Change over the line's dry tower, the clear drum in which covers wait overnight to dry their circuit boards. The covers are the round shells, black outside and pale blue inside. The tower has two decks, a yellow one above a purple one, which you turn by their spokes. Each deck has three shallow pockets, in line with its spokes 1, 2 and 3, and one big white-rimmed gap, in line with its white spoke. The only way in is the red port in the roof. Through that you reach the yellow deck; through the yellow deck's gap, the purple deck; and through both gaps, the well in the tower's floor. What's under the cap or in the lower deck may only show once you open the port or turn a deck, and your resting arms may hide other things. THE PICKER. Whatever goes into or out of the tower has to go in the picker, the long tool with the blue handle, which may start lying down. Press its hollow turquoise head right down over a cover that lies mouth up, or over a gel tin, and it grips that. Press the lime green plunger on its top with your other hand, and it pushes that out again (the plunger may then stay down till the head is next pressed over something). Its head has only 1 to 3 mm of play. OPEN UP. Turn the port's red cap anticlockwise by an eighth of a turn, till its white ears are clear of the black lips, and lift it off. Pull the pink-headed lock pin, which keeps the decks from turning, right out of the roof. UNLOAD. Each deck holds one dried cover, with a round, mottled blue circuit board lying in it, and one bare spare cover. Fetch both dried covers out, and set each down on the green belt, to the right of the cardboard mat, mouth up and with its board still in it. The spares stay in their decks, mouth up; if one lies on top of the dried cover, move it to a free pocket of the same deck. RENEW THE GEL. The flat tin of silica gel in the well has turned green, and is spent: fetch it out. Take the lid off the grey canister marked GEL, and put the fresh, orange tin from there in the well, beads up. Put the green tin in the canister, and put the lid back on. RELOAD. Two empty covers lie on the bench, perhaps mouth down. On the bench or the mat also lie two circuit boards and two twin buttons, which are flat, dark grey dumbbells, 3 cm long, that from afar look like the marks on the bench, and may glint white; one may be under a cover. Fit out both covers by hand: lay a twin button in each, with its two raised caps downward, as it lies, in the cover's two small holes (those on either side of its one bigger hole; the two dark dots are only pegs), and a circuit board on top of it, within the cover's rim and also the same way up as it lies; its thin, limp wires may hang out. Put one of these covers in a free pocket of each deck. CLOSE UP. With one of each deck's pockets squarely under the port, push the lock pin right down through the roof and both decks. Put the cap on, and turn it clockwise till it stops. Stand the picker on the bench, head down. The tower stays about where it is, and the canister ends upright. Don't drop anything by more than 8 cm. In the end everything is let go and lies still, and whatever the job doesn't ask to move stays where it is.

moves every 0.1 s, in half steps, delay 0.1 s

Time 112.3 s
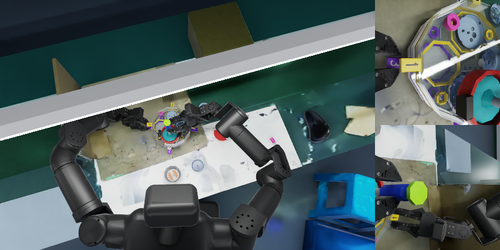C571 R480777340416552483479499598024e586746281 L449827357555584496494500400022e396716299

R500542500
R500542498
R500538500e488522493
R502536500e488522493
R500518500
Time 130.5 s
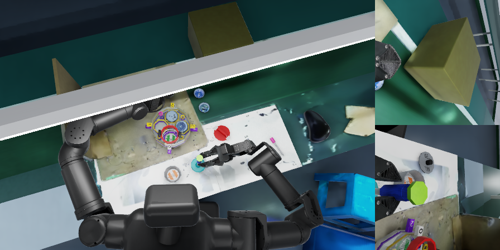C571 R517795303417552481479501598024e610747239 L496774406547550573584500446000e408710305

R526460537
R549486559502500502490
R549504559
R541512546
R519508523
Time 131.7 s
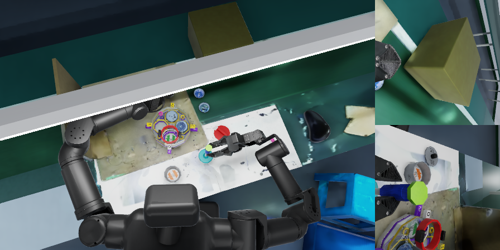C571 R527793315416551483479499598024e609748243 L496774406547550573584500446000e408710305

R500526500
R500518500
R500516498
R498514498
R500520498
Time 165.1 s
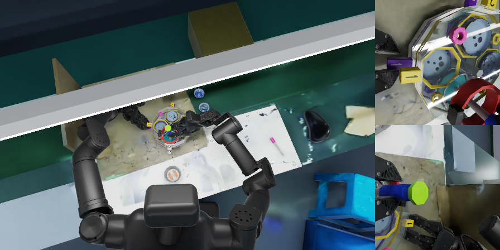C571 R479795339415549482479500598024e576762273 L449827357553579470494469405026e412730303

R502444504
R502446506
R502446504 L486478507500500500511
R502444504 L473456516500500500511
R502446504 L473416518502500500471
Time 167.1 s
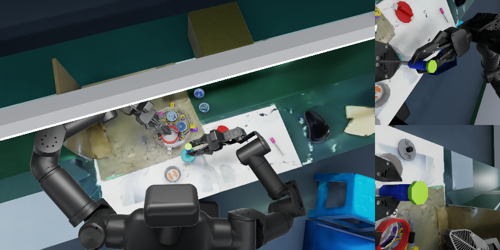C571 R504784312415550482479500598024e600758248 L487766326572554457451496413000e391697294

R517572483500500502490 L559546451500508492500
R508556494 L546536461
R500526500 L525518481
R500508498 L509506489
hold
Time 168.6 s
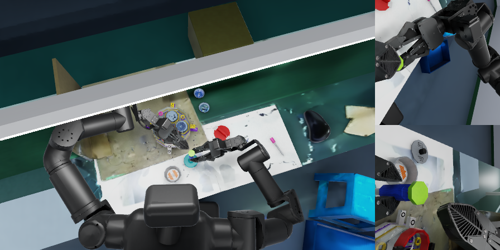C571 R507798310415549482479500598024e599761241 L506776313573550454446500416000e398702300

L523524481
R500496500 L508528494
R500494500 L500528500
R500494502 L498520502
R498490502 L496514502
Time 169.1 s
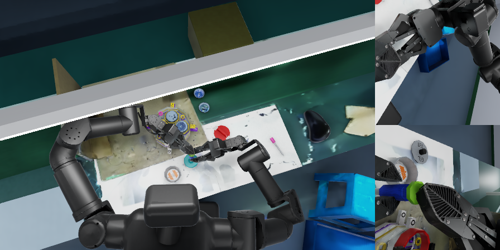C571 R508798309415549482479500598024e599761241 L511780309573549453445500416000e402705302

R498490502 L496508502
R500494502 L496504502
R500494502 L496490502
R500494502 L496476502
R500496502 L496468504
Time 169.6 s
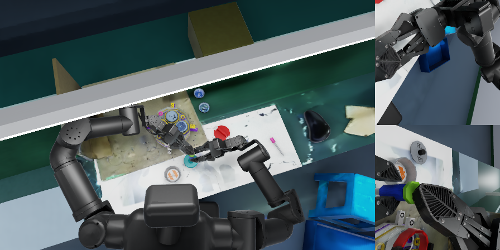C571 R507797309415549482479500598024e599761241 L511780309573550453446500416000e402705302

L498466502
L500478502
L500488502
L500496502
L500496502
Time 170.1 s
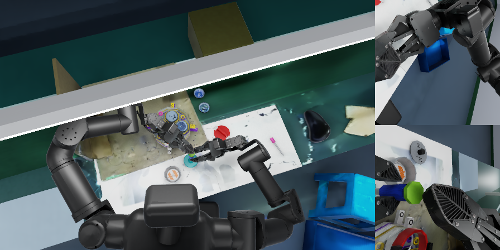C571 R507796309415549482479500598024e599761241 L511776309573550453446499416000e401702301

L500496502
L500496502
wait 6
L481492511
L461486524
R500476500 L451484559
R498452500502500500490 L448484581
R477434483504496500490 L472492606
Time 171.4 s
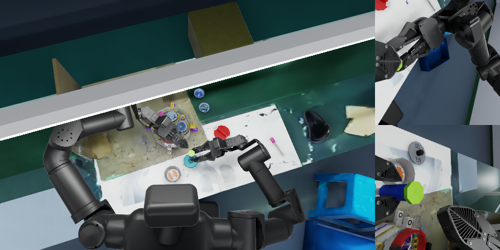C571 R507794309415549482479500598024e600760242 L503772317572550452445499417000e399702300

R456432464502494500490 L496500616
R426430438500492502490 L509504588
R410430425500490502490 L507506562
R408468421498488502490 L506506528
R414506429498490500490 L504504508
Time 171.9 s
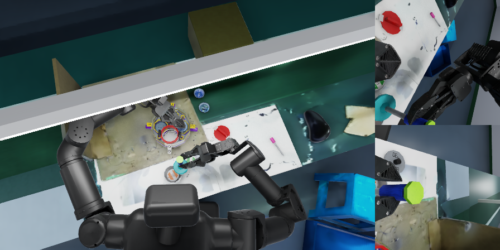C571 R492778297416549477474500597024e600760244 L501771338573550453446500416000e408707305

R450538457498496500490e473530489 L502504498
R481546485e483522479 L504502498
R498536498 L504502496
R498514496 L504502496
R498502496 L502502498
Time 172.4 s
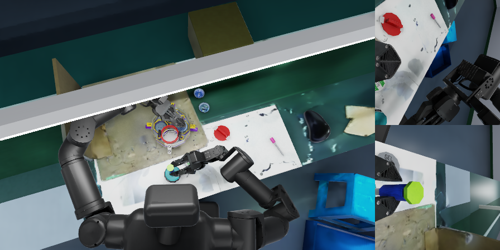C571 R484785291416549475472500596024e596764243 L501771339573550453446500416000e409708305

R498502496
hold
hold
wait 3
R500514500
R500530500
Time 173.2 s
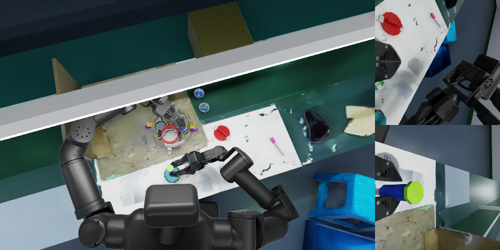C571 R484785290416549475471500596024e595765242 L501772339573550453446500416000e409708305

R500538498
R500538498
R500534500
R500532500
R500518500
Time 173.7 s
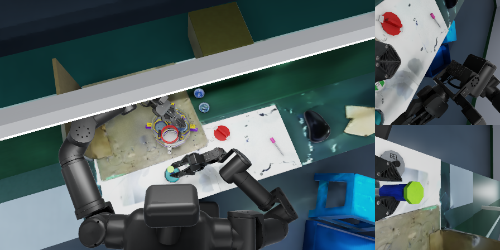C571 R484794290416549475471500596024e595766240 L501772339573550453446500416000e409708305

R500506500
hold
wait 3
R498504500
R498508500
R500510500
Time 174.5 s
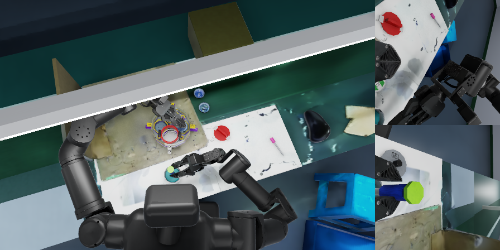C571 R484796290416548475472501596024e594766240 L501772339573550453446500416000e409708305

R500512500
R500516498
R500518498502500500490
R502514498
R502506498
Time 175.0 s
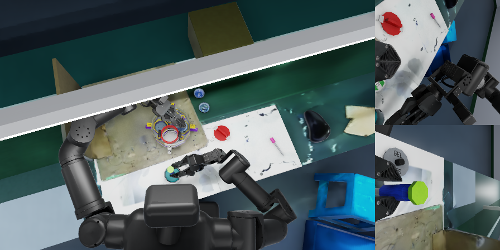C571 R483799291416548475471499596024e594766239 L501772339573550453446500416000e409708305

hold
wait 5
R500488500 L480498505
R500472502 L463494512
R498454504 L429490528502500500500
R498444506 L408486535
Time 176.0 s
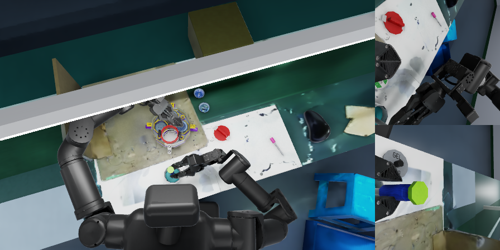C571 R484797290416549475472501596024e594766239 L498771339572550452445499416000e408708305

R498434506 L396484542
R498428506506500502490 L394482542
R497408522506500502490 L408494533
R496394534 L425506524
R491378559506502502490 L470516502
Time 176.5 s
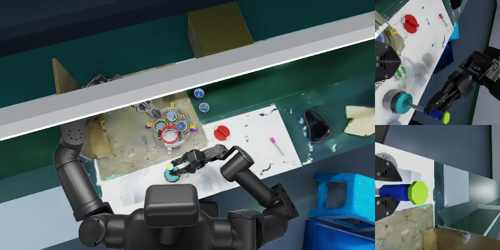C571 R484782291416549475472501596024e595764244 L474767348572550452445500417000e402711302

R490374571506504502490 L507522490
R489396599506504502490 L513516487
R487424619504504502490e447476599 L502506494
R485466631500506502490e447478585
R483490633500506502490
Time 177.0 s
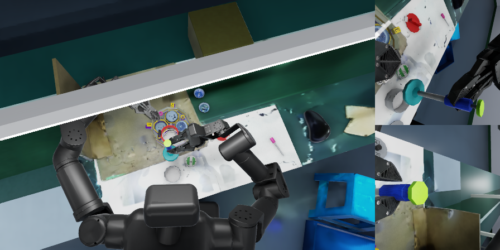C571 R482758314415549478475500597024e586760268 L471771347573550453445500416000e401713302

R489514625
R488520613500504500490
R492532567
R493538526
R494524506
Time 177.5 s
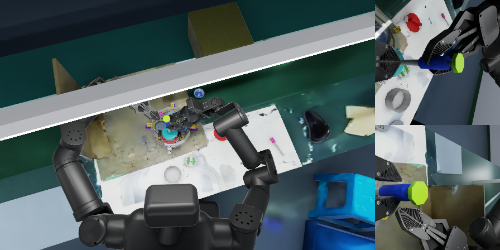C571 R480763339415549482479501598024e577756279 L471771347572550452445500416000e401713302

R496508500
R496496500
R496494500
R496494500
R496494500
R498496500
hold
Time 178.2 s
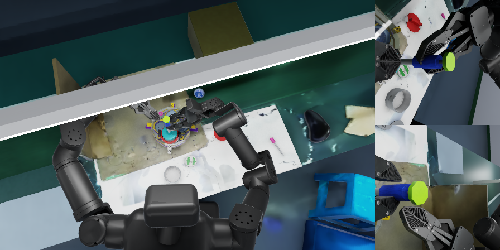C571 R480766340415549481479501598024e576757279 L471771347572550453445500416000e401713302

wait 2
R500512500
R500528498
R502542496
R502546496
R502546498
R502544498
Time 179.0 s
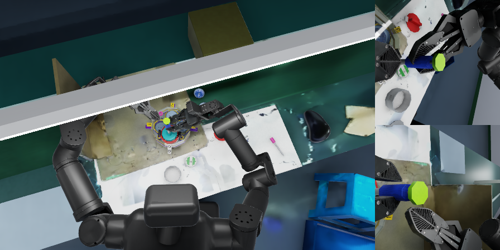C571 R480772340414549482479499598024e576759277 L471771347572550453445500416000e401713302

R500544496
R500544496
R500544496
R500544498
R500544498
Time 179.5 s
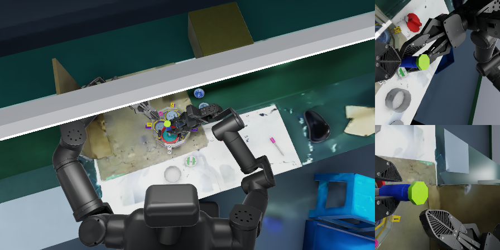C571 R480782340415549482479499598024e575761274 L471771347572550453445500416000e401713302

R502544496
R502544496
R500544496
R500538496 L515502489
R500534496 L533506480
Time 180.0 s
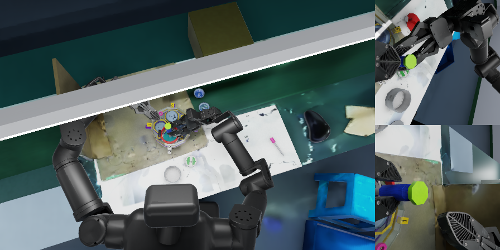C571 R480791340415549482479500598024e574763273 L472771347573550453445500416000e401713301

R500522498 L546508467
R500510498500500500490 L554510461
R500504498 L538516470
R502506498 L521522481
R502502498 L510528491
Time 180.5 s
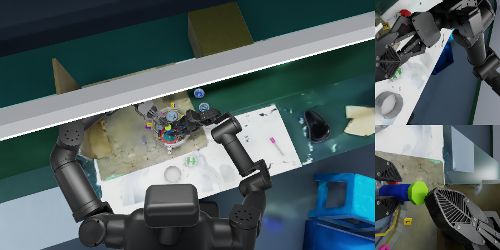C571 R479794340414548482479499598024e573764272 L481773340573550453446501416000e400710301

R502498498 L506530494
R502494498 L502520498
R500490498 L500512498
R500494500 L500506500
R500496500 L500506500
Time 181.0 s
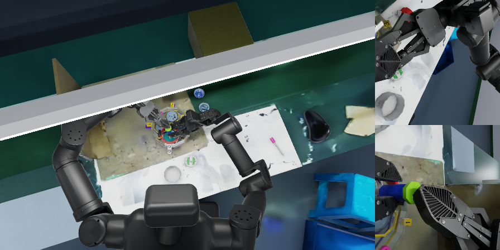C571 R480793340415549482479500598024e573764272 L483777339573550453445501416000e401712301

R500496500 L500490500
R500496500 L500476498
R500496500 L500466500
L500466500
L500476500
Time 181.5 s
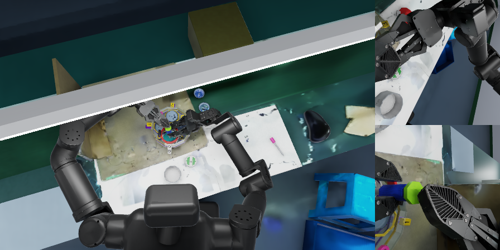C571 R479793340414548482479500598024e573764272 L483774339572550453445500416000e400710301

L500488500
L500494500
L500496500
L500496500
L500496500
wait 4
L479492515
L455484528
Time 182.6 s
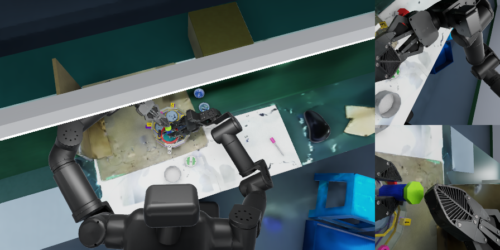C571 R479793340414548482479500598024e573764272 L482771339572550452445500417000e398709300

R500486500 L423484516
R502472502 L399486490
R500458502 L391492452
R500454502 L398498424
R500452502 L424500432
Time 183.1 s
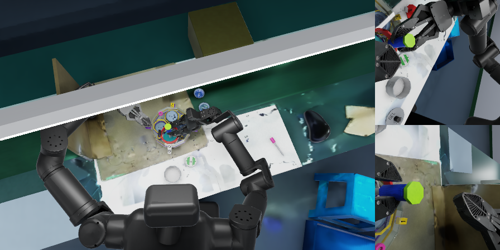C571 R480789339415549482479500598024e574763273 L463768338572550453445500416000e389708294

R500450502 L449500451
R500450502 L479500475
R500450502 L492502492
R500452502
R500450502
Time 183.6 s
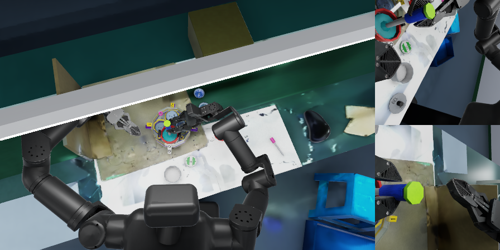C571 R480776339415549481479500598024e576760276 L451768327573550453445500416000e378706285

R502444504
R502436504502502500490
R522430495
R541426484
R580456468
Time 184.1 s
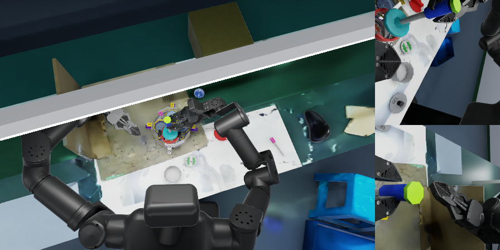C571 R482761338415549482479500598024e579756277 L451768327573550453445500416000e378706285

R606484452500502500490
R609530448
R599554446496500500490
R566594458
R539618476
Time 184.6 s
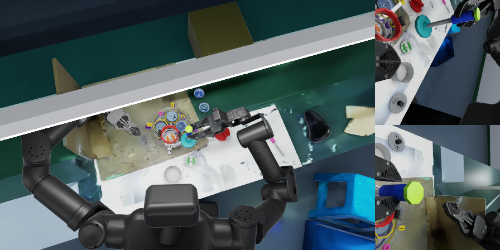C571 R505763327414548482479499598024e594756263 L451768327573550453445500416000e378706285

R521628483
R517624489
R512592491498500500490
R506564494
R502530498
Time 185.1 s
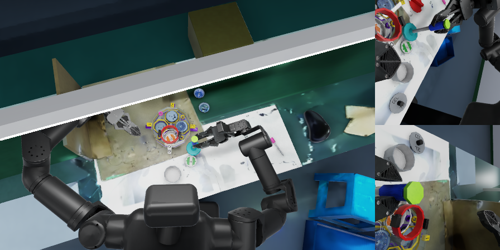C571 R511788324415549481478500598024e594762253 L451768327573550453445500416000e378706285

R498512498
hold
hold
R495508474
R489514449
R486518427
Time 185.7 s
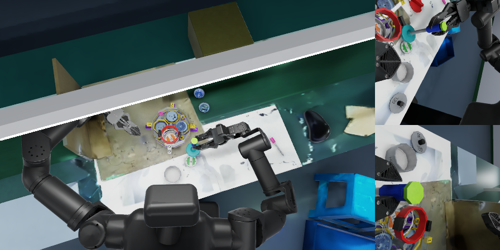C571 R510791323414549482479499598024e594763251 L451768327572550453445500416000e378706285

R484516423
R489520447
R495526474
R498518494
R500508496
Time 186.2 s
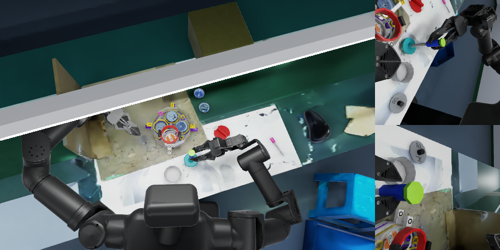C571 R508796310415549481479500598024e598763241 L451768327572550453445500416000e378706285

hold
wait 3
R500506500
R500510500
R500512500
R498512498
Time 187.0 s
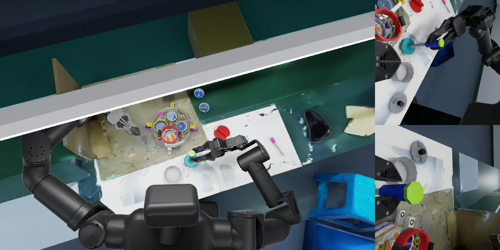C571 R508797310415549482479500598024e597763240 L451768327572550453445500416000e378706285

R498514498
R498518498
R500516498
R500508498
hold
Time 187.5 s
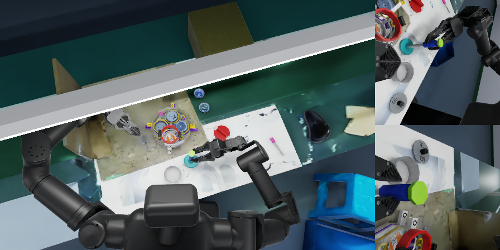C571 R508800310414548482479500598024e597764240 L451768327572550453445500416000e378706284

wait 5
R500480500 L513500485
R500460500 L524500469
R492438494 L539498440
R483428491504498500490 L552498421
R462414472506494502490 L561496409
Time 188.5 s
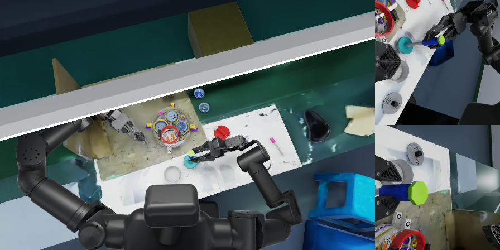C571 R506793308415548481479502598024e598762241 L458769319572550453446500416000e376704281

R446406459504494502490 L563496406
R429426442502492500490 L558506421
R418448432502490500490 L553516439
R422490434500490502490 L540522460
R433526446500492502490e469530492 L530522470
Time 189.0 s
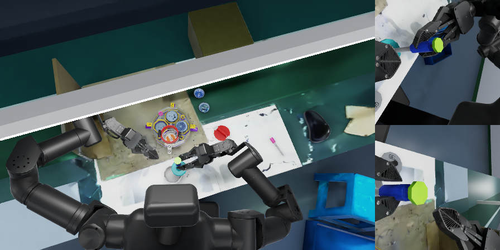C571 R492778297416549477474501597024e598762243 L472770301573550453446501416000e372702276

R462542470500496500490e479522485 L515514485
R483538487 L504506494
R498522502
R500506500
hold
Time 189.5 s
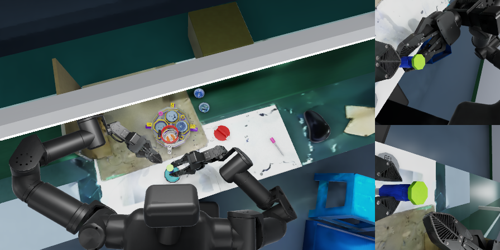C571 R484785290416548474471501596024e594766241 L475773297572550453445500416000e373703277

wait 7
R500512498
R500524498
R500536498
R500536498
R500536498
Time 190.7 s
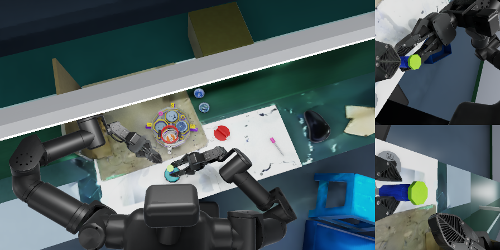C571 R484789290416548475471500596024e594767240 L475773298572550453445500416000e373703277

R500534498
R500530498 L515504489
R498526498 L531506480
R498514498 L546508463
R498506498500502500490 L554510459
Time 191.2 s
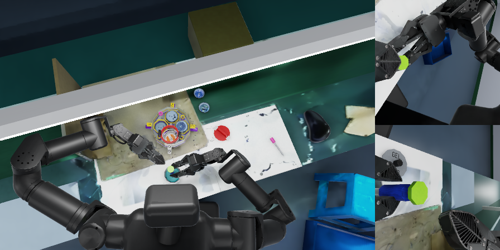C571 R484796290416548475471500596024e593767239 L480774296573550453446500416000e374703279

L540516468
L523522479
R502498500 L509524489
R502494500 L504526496
R500492500 L500518500
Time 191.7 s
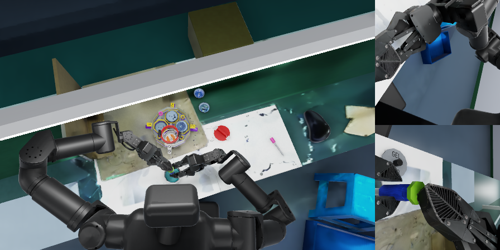C571 R484797290416549475472500596024e593768238 L487779290573550453445500416000e377704283

R498488500 L498510500
R498492500
R498494500
R498494500 L498488500
R498494500 L498474500
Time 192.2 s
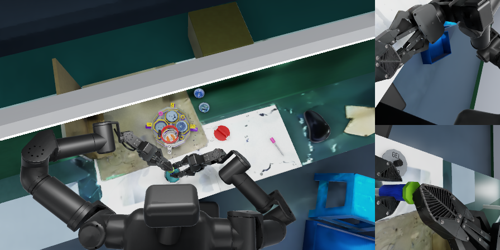C571 R484796290416549475472501596024e593767238 L487780290573550453445500416000e378704284

R498494500 L500466500
L502464500
L502476500
L500488500
L500494500
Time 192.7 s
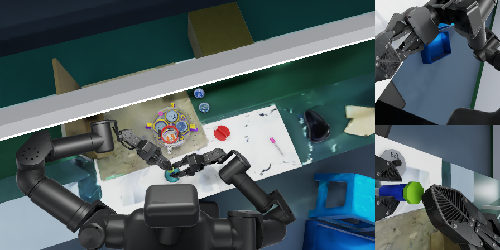C571 R483795290416548475472500596024e593767238 L487775290572551453445500416000e376702282

L502494498
L502494498
L502494500
L500496500
hold
hold
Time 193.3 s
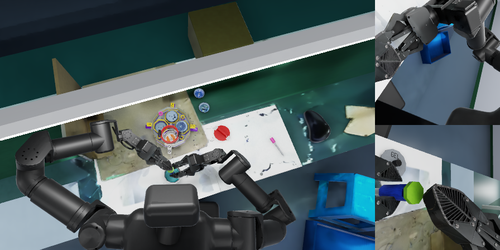C571 R483795290416548475472500596024e593767238 L487775290572550453445500416000e376702281

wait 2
L477492515
L456484530
R500486502 L448484541
R500470502 L452484537
R500452504504500500490 L473492524
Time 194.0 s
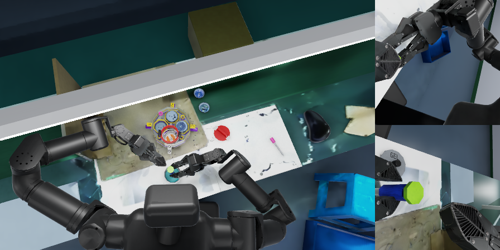C571 R483794290416548475472501596024e593767239 L479771295572550452444500417000e373702278

R502446504 L491498511
R512428505
R522416507
R556408507504502500490
R584408503502504498490
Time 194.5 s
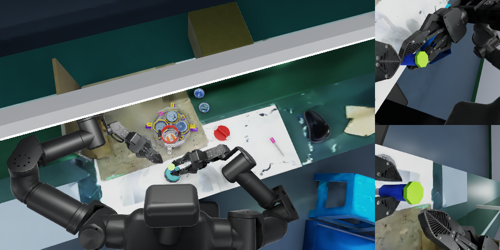C571 R487776290416548475472500596024e596764241 L476770297572550453445500416000e372702276

R614444500
R630476497
R638498494496504498490e537462412
R640504496e525466416
R636510497
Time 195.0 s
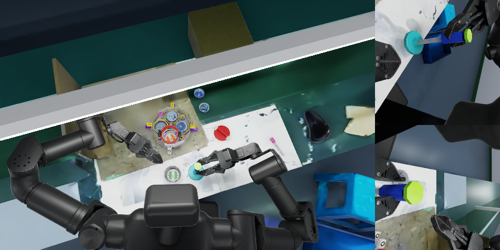C571 R513765289416549476472499596024e607754230 L476771297572550453445500416000e372702276

R638516494498502500490
R620550495e509476451
R604580496e510476465
R580610490
R560624493
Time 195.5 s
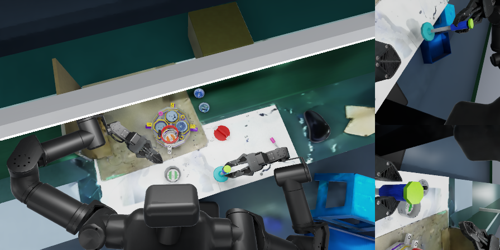C571 R546776288416549476472499596024e609749216 L476771297572550453445500416000e372702276

R534610494496500502490e497508514
R520590499e505498524
R512562497
R504542498
R500518502e515482515
